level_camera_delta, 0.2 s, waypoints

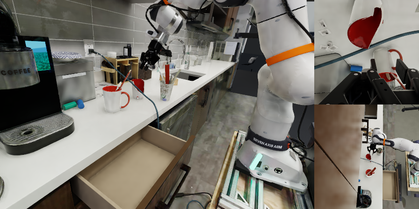R -63 164 893, -41 83 -38, 69 1 -72, 36. Camera 554, 4 40 92, 100 -9 0

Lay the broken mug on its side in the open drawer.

R490520549500497495499
